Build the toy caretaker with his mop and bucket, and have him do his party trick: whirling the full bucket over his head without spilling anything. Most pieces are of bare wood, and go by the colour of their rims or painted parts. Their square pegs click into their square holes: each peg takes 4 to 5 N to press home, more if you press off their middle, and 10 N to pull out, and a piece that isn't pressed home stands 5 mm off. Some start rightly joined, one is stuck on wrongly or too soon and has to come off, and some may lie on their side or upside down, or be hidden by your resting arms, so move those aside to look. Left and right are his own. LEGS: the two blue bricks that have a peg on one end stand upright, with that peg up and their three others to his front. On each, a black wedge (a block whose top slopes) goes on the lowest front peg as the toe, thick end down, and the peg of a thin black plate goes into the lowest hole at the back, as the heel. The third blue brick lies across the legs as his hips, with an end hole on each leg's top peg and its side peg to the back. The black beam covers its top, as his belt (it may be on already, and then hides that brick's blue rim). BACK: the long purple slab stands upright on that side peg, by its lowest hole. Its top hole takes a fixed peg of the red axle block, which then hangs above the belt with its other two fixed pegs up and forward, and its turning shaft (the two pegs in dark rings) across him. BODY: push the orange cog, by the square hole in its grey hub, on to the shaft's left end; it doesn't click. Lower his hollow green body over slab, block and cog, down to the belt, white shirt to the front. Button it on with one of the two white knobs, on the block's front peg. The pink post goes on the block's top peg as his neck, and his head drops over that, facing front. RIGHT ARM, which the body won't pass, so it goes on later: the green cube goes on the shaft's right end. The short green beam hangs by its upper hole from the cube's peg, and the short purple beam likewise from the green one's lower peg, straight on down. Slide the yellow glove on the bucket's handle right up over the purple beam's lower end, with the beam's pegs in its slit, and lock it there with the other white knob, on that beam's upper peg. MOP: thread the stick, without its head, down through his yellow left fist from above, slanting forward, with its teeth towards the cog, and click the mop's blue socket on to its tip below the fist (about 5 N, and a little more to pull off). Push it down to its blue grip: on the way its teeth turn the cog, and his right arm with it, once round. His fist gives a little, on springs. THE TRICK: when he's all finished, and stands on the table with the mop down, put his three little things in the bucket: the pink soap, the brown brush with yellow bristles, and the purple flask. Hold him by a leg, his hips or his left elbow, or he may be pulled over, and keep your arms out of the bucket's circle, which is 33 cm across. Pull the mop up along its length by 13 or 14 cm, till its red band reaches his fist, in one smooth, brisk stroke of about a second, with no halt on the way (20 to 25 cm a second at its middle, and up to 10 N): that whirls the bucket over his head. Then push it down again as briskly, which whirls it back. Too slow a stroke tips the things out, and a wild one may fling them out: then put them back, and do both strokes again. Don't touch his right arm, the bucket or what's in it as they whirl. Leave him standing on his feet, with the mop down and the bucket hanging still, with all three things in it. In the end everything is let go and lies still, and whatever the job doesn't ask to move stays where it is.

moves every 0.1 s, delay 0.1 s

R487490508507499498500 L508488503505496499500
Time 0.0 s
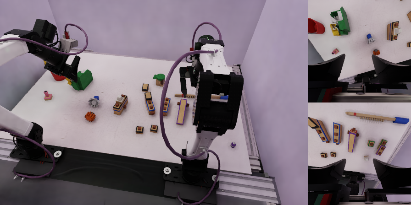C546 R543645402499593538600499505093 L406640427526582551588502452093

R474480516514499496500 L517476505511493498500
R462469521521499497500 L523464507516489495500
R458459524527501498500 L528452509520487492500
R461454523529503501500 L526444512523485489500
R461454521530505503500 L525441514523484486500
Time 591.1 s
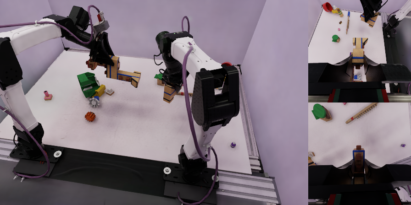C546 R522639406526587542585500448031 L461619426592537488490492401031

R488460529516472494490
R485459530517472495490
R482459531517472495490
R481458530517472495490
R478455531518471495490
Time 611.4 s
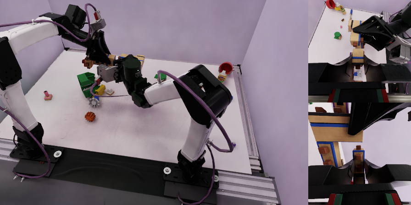C546 R472620430462500593512401505031 L457618428592539491495490401031

R514498493501503496490 L514500494502504497490
R512503494500503495490 L513500496502504497490
R512512495499502494490 L511500497502504497490
R511519496497501493490 L508501498501503498490
R512520496497500493490 L507501499501502498490
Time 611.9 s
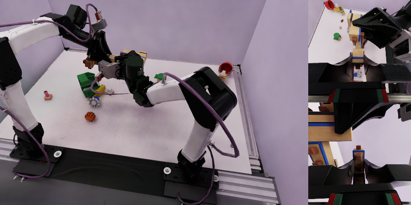C546 R475616429465497594513401501031 L458618427592538490493491401031

R512516496498500495490 L507501499501502498490
R505513496498499495490 L507501499501502498490
R499514497498498495490 L507501499501502498490
R496514497498498495490 L507501499501502498490
R496514497498498495490 L506501499
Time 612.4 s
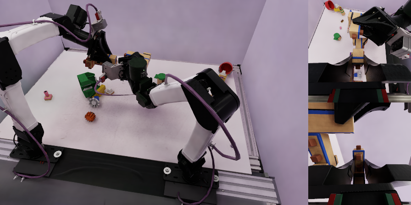C546 R478616429467497594513401501031 L459618427592538490493492401031

R496514497498498495490 L504502500
R495514497498498495490 L502503500
R495514497498498495490 L501503500
R496514497498498495490 L501503499
R497514498497498495490 L501503499
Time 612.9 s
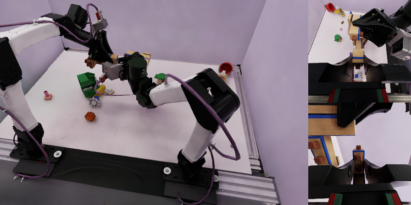C546 R478616429467497594513401501031 L460618427592537490492494401031

R497514498497498496490 L501503499
R497514498497498496490 L501503499
R497514497497498496490 L501503499
R497514497497498496490 L501503499
R497514497497498496490 L501503499
R497514498497498496490 L501503499
R497514498497498496490 L501503499
R498513498498499496490 L501502499
R498512498498499496490
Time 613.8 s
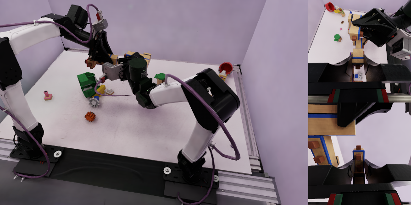C546 R478616429467497594512401501031 L460618427592537490492493401031

R498512498498499496490
R498511499498499496490
R498510499498499497490
R497510498498499497490
R497510498498499497490
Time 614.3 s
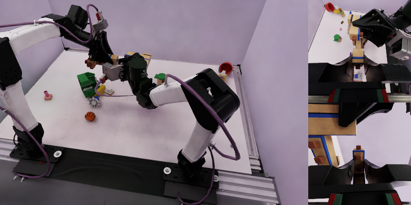C546 R478617429467497594512401501031 L460618427592537489492493401031

R497510499498499497490
R497510498498498497490
R497510498498498497490
R497510498498498497490
R498510499498499497490
R498510499498499497490
R498510499498499497490
R498510499498499497490
R498510498498499497490
R498510499498499497490
R498509499498499497490
R497506499
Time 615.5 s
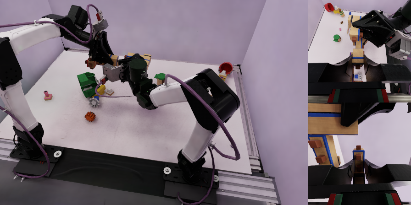C546 R479618429467498594511401502031 L460618427592537489491492401031

R497506499
R497506499
R497506499
R497506499
R497506499
R497505499
R498504499
R498504500
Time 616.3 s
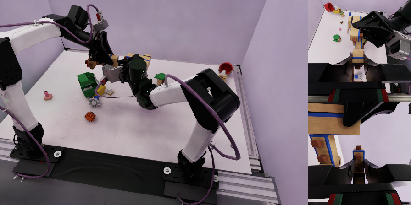C546 R478618429467499594509400503031 L460618427592537489491492401031

R499503500
R498503500
R495504499499493496490
R492505499499487492490
R489506498499481488490
R490503497499479487490
R490498496500477487490
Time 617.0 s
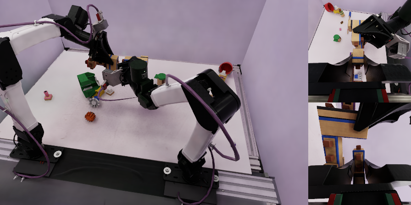C546 R476621428456505590501400506031 L460618427592537489491492401031

R487498495500476486490
R487498496500481490490
R487496497500488494490
R490490498502493498490
R494486500503496501490
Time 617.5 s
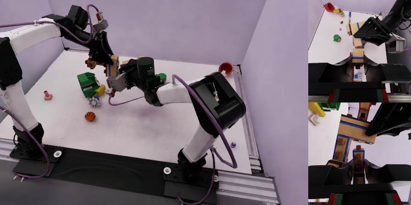C546 R473625427440515578486401508031 L460618427592537489491492401031

R497483502504498502490
R498482503503499502490
R498482503503499502490
R498483503503499502490
R498481503504500503490
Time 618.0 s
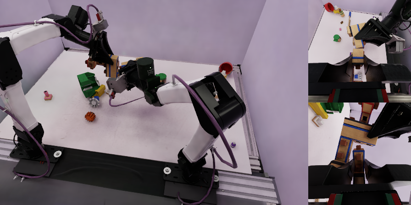C546 R472626426439516577485402509031 L460618427592537489491492401031

R498480503504500503490
R499480504504500503490
R500480504504500503490
R500480504504500503490
R499480504504500503490
R498480503504500503490
R498480503504500503490
R499480504504500503490
R500480504504500503490
R500480504504500503490
R499480504504500503490
R499480503504500503490
R499480503504500503490
R499480504504500503490
R499480504504500503490
R499480504504500503490
R499480504504500503490
R499480504504500503490
R499482503504500503490
R499487502503500502490
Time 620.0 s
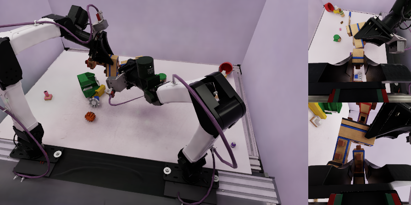C546 R471623427438514577486401507031 L460618427592537489491492401031

R500493500
R501495500
R501495500
R501495500
R503491502502500502490
R504487503503499503490 L499500500
R505487503503499503490
R503487503503500503490
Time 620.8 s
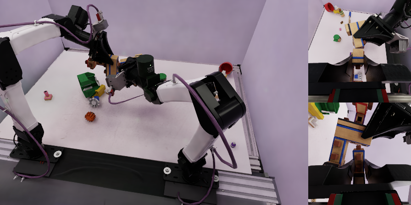C546 R472622427437513577487401506031 L460618427592537489491492401031

R501488501502500502490
R498488501502500502490 L500500500
R496489500502499502490
R494492499 L500499499
R494495499501499502490 L501499499
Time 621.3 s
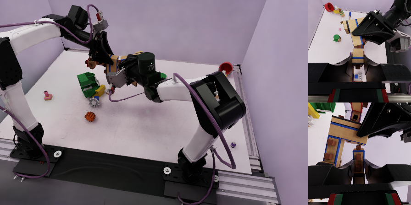C546 R472619428437511577488401504031 L460618427592537489491492401031

R493496498501498502490 L501499498500501499490
R491496498 L502499498
R492497498 L502499498
R493497499 L502499498
R494497499 L502499498
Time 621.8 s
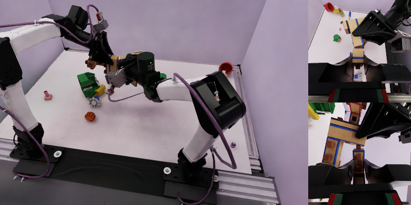C546 R471619428437511577488401504031 L460618427592537489491492401031

R495497499 L502499498
R495497499 L502499498
R495496499 L502499498
R495496499 L502499498
R495496499 L502498499
R495495500 L501498499
R495495499 L501497499
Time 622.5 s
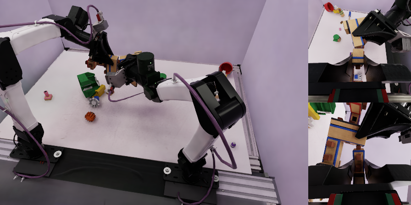C546 R471619428437511577488401504031 L460619427592537489491492401031

R495495499 L502498498
R494495499 L501497499
R495495499 L501497499
R495495499 L501497498
R495495499 L501497498
R495495499 L501498498
R495495499 L501497498
R495495499 L501497498
R495495499 L501498498
R495495500 L501497498
R495495500 L501497498
R495495500 L501497498
R495495499501498502490 L501497498
R495495499501498502490 L501497498
